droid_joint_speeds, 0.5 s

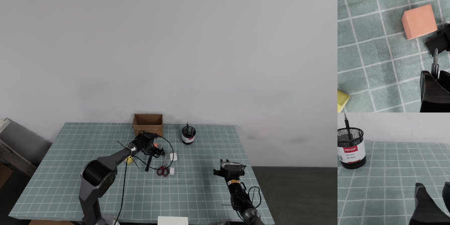R joints 0 57 -9 1 -24 -1, 287 -293 143, 94 -2 -35, 0 -100 4, 23. L joints -29 105 -75 5 46 -21, 368 100 67, 26 -9 -96, -21 -98 4, 12. Camera -108 7 917, 69 0 -72, 2 -100 2

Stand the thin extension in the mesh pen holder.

[0.00, 0.00, 0.00, 0.00, 0.00, 0.00, 0.76, -0.11, -0.02, -0.09, -0.06, -0.54, 0.22, 1.00]
